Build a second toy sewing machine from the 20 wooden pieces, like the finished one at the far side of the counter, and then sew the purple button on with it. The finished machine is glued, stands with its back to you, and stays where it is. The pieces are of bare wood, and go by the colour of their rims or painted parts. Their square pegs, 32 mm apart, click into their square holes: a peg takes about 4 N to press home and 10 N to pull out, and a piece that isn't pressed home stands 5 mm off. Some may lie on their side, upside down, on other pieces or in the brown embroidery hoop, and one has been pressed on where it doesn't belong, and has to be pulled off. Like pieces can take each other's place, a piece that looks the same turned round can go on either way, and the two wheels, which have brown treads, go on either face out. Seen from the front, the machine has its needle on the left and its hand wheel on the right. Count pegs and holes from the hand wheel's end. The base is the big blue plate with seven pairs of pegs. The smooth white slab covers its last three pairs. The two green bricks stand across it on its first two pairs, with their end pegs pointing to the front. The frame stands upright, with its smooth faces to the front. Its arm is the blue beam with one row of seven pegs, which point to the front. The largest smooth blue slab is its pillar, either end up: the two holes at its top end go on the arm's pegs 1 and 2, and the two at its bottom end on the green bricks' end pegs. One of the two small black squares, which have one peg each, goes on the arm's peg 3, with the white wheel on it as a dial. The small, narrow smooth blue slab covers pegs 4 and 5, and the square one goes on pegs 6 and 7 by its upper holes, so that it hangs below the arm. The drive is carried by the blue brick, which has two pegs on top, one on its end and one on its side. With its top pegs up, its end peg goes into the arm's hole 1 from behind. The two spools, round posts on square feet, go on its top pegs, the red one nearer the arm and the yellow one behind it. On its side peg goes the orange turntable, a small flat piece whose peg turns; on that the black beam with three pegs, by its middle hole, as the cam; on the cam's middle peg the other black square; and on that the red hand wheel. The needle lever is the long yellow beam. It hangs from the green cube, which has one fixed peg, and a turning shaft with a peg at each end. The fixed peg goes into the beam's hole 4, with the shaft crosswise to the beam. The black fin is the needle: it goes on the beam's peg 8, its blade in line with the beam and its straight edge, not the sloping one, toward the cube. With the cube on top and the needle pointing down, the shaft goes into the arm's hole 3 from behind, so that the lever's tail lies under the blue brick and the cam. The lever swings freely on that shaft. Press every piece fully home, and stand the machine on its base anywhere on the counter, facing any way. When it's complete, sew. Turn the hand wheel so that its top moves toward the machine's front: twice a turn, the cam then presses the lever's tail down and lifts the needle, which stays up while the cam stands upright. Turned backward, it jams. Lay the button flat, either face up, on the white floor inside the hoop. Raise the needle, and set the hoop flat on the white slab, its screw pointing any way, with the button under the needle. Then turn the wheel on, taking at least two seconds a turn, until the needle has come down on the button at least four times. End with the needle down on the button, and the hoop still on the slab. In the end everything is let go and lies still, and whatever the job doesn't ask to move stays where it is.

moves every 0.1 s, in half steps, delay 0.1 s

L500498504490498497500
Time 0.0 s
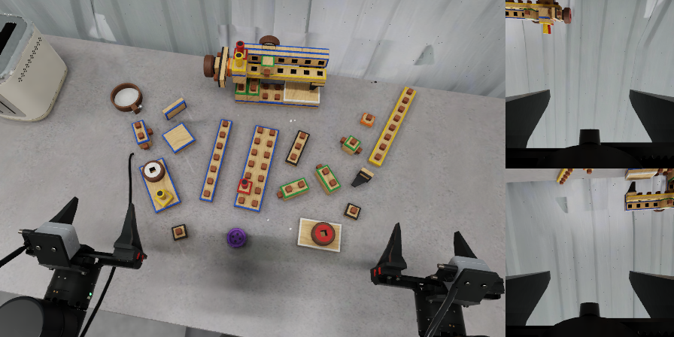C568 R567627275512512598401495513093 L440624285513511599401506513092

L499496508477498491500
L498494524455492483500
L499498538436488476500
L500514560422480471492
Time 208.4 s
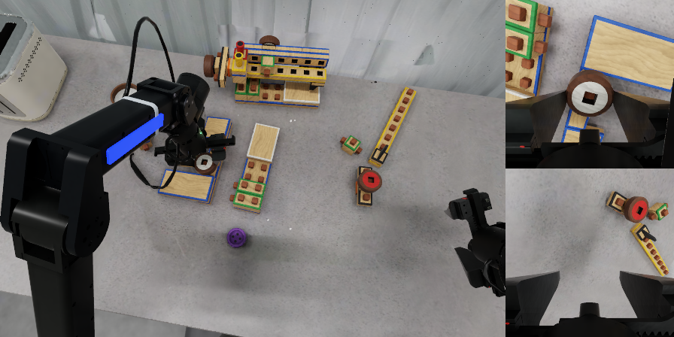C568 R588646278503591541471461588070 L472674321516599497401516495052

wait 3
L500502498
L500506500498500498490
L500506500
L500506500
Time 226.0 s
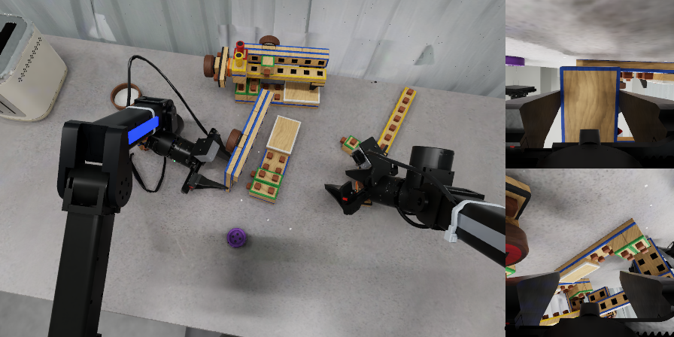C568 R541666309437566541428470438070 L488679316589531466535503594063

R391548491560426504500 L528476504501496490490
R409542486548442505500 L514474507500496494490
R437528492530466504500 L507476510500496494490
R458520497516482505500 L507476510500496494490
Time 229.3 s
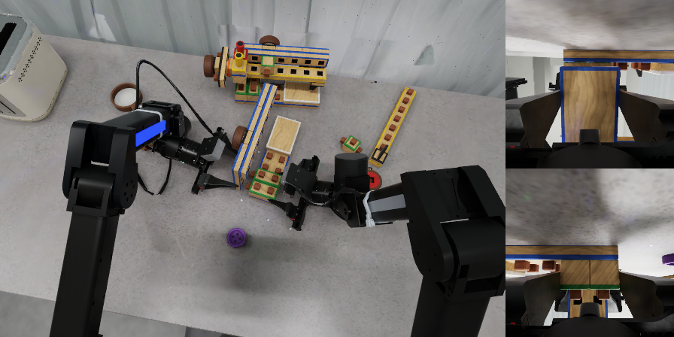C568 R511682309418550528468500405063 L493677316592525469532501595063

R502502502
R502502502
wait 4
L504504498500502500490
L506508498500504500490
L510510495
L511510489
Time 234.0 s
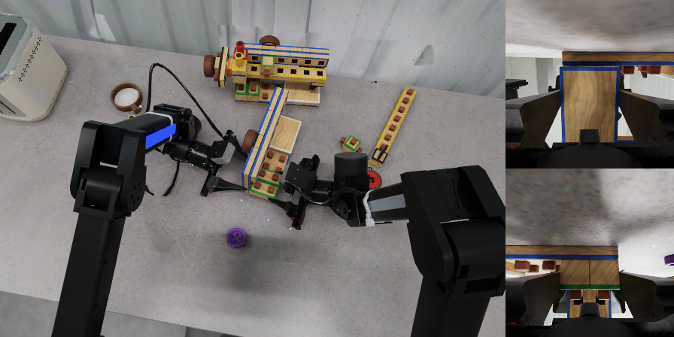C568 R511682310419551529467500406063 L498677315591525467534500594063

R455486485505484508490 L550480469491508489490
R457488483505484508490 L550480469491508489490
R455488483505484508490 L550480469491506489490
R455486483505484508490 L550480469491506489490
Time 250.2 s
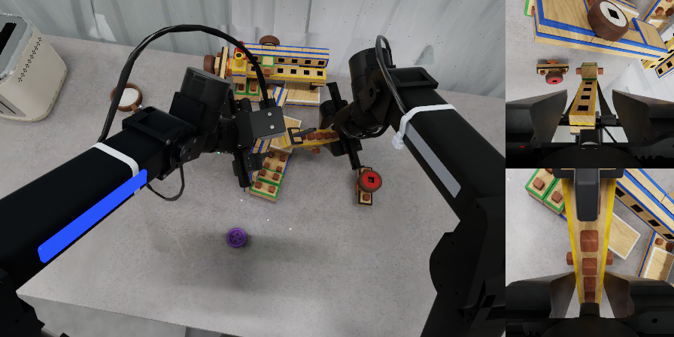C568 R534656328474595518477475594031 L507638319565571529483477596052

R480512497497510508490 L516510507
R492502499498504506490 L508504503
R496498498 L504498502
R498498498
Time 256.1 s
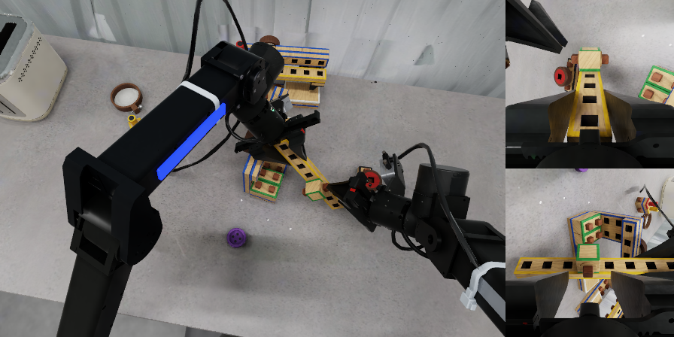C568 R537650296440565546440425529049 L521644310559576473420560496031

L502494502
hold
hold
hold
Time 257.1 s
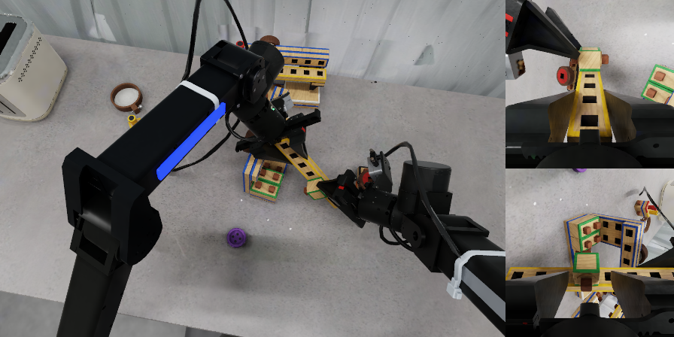C568 R532654299439565545440425527049 L521643310560576473421561497031

R487520517
R497510510500504500460
R502504506498504500460
R504502502498502500463
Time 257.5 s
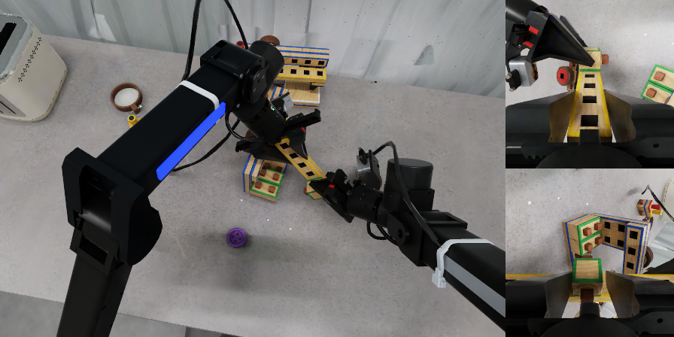C568 R530657301439565546440425528034 L521643311560576473421561497031

R502500502500502500469
R502500500500502500469
R502500500500502500469
hold
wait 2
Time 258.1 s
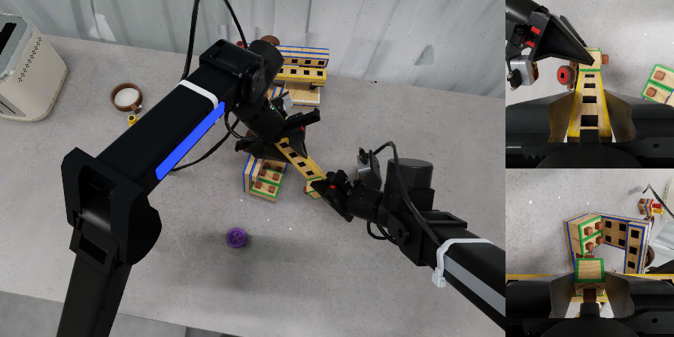C568 R530657301439565546440425528031 L521643311560576473421561497031

hold
L500502498500500500519
L500502500500500500519
R497498508492506507490 L488486505500500500518
R493496513485510515490 L475474514
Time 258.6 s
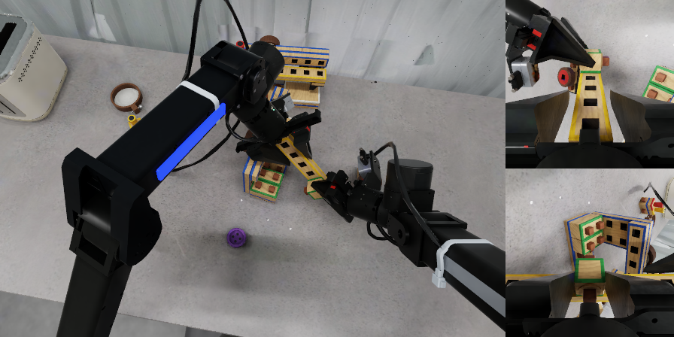C568 R530657301440565546441425530031 L522643310560575473421562497048

R487496523466522532490 L452442527504496498500
R480496525451532545490 L436420536506494496500
R478496534435542554490 L419404543519502485511
R476498536426546559490 L407402548533510478511
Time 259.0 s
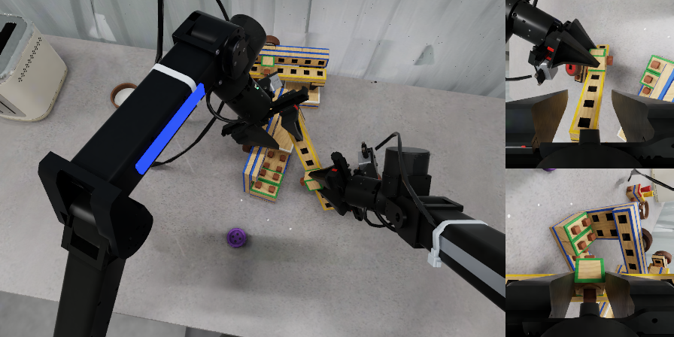C568 R528656306435563542462425553031 L514630315563574477424565498052

R476500538420548559490 L401436545552532472514
R474502536416548560490 L402468539564548472508
R472502534415544556490 L416508530570560473512
R468504534415542554490 L427530525573562475508
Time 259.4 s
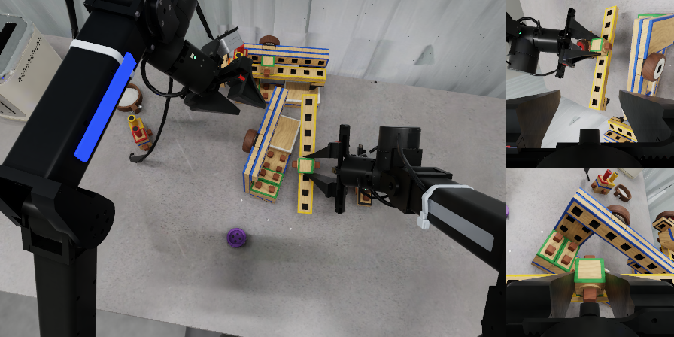C568 R524656315426557535505453588031 L496619324572568486439572533069

R462504529427534545490 L439548520575564475512
R455504523438526536490 L447554520576564473508
R457502513463514522490 L457570513576564473507
R462502507483506511490 L464588508574564473500
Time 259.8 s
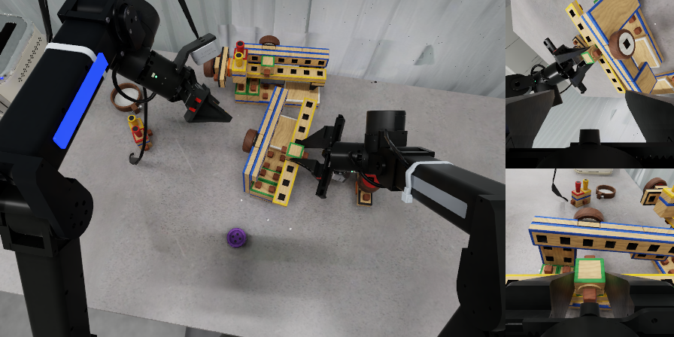C568 R518657321420552530531494595031 L484628327578562486471554579083

R478502501492500507490 L482614497572564471500
R490504501 L493628486572562469500
R498504498 L516630475558554472500
R498504496 L530624468544544475500
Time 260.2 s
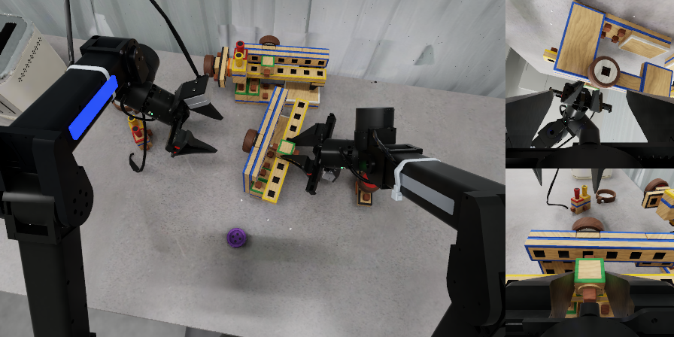C568 R514656322419550529533498595031 L482649325581555480513518598085

R498504494 L542598465525530482500
R498504494 L542580465511520489500
R498504496 L533548478504508494500
R498502496 L525532486
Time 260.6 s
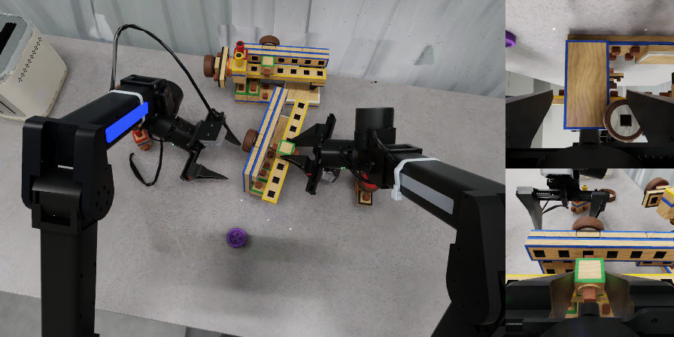C568 R514657322419550529533499595031 L489667319581551472532500595085

L512516493
L504508496
L498504496494498500500
L496502496494498500500
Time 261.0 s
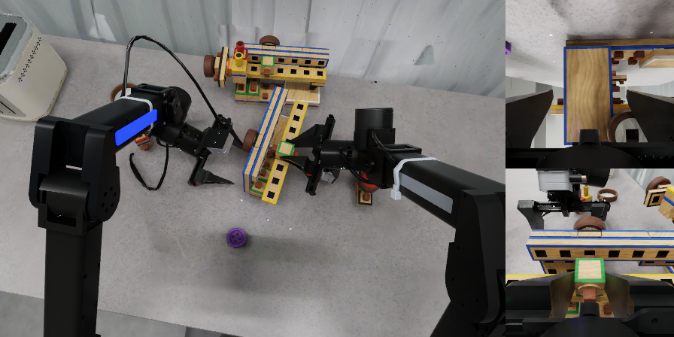C568 R514657322418550528532500595031 L491669318582551473533498594085

L496502496494498500500
L498502496494498500500
L498504498
hold
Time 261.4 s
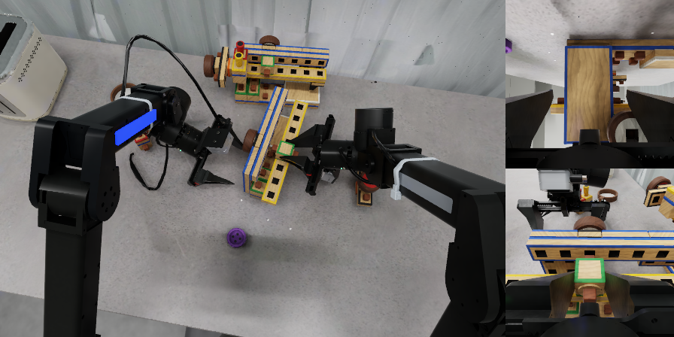C568 R514657322418550528532500595031 L491669318582550472532500595085

hold
hold
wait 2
L510506495
L522514493
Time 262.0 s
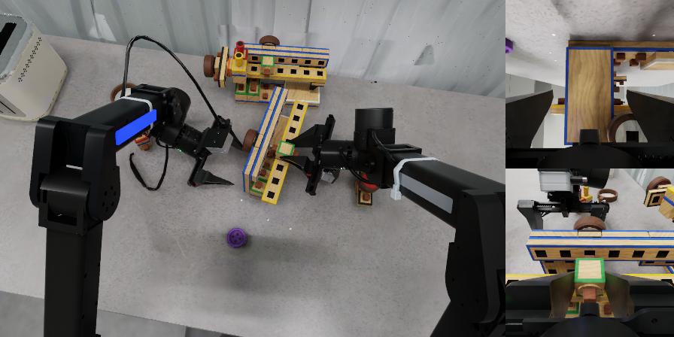C568 R514657322418550528532500595031 L491670318582550472532501595085

L531518490
L538518492
L528514494
L520510497
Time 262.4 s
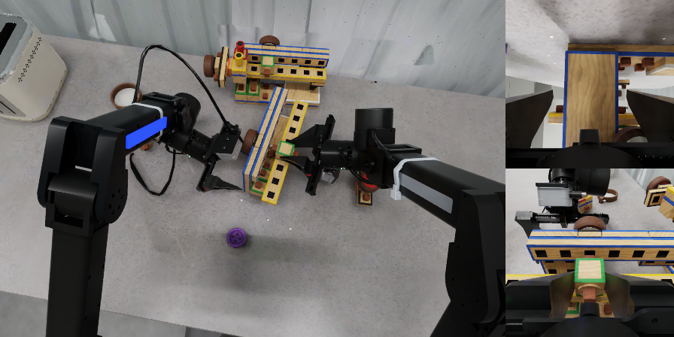C568 R514657322418550528532500595031 L496673316582550471532502595085

L510506499502500498460
L506502502502500498460
L504500500502502500460
L504500500502502500460
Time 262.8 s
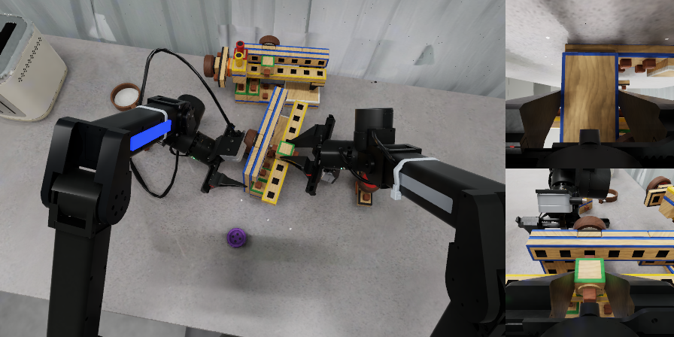C568 R514657322418550528532500595031 L498674315582550472532501595063

L502500500502502500460
L502500500500500500460
L498512498500500504490
L494522496501502510490
L494522496501502510490
L494522496501502510490
L494520496501502510490
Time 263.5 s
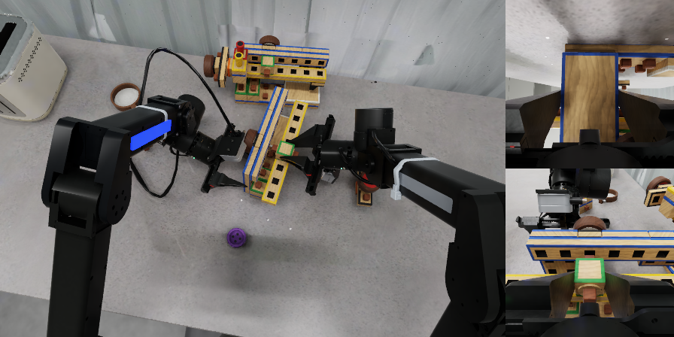C568 R514657322418550528532500595031 L498674315582550472532501595063

L494520496501502510490
L494522496501502510490
L494520496501502510490
L494518496501500508490
L494518496501500508490
R496500502 L494518496501500508490
R492500503 L494518496501502508490
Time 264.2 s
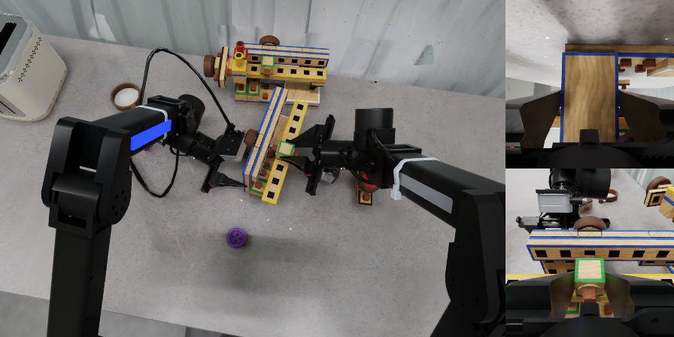C568 R514657322418550528532500595031 L498674315582550472532501595063

R492500503 L494518496501502508490
R492500503 L494518496501502508490
R494500504 L494518496501502508490
R494500504 L494518496501502508490
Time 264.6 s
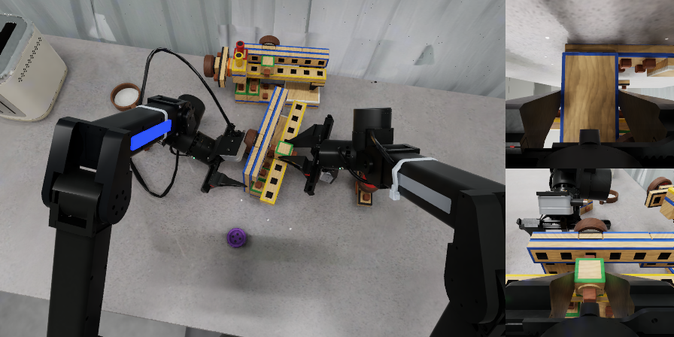C568 R513657322418550528532501595031 L498674315582550471532501595063

R496502504 L494518496501500508490
R496502504 L494518496501500508490
R498502504 L494520496501502508490
R498502504 L494518496501502510490
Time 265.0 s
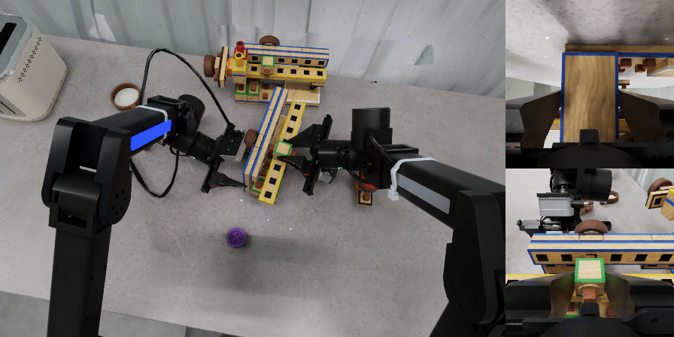C568 R513657322418550527532501595031 L498674315582549472532501595063

R498502506 L494518496501502510490
R498502506 L494520496501500510490
R498504504 L494518496501500510490
R498504502 L494520496501502510490
